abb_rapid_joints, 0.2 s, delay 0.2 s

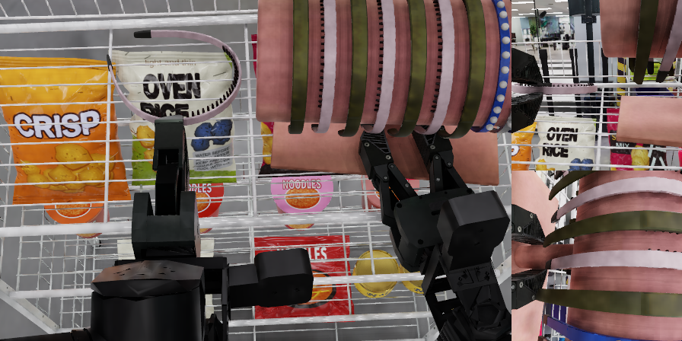R joints -6 -17 32 -72 -22 -12 -13, 589 -132 32, 97 19 -18, 19 -98 0, 26. L joints -54 24 -102 -94 28 67 48, 570 95 48, 94 1 -33, -33 0 -94, 8. Camera 230 19 772, 37 -1 -93, -2 -100 0
T_ROB_R: MoveAbsJ [-5.6,-17.4,31.7,-71.8,-21.8,-11.9,-13.0], vmax, fine, tool0;
T_ROB_R: g_MoveTo 25.7;
T_ROB_L: MoveAbsJ [-54.4,23.7,-102.2,-93.6,28.0,67.0,47.7], vmax, fine, tool0;
T_ROB_L: g_MoveTo 8.3;

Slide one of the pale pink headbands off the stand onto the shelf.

T_ROB_R: g_MoveTo 0.0;
T_ROB_L: MoveAbsJ [-59.4,23.7,-103.3,-94.6,31.7,67.0,36.8], vmax, fine, tool0;
T_ROB_L: g_MoveTo 20.9;
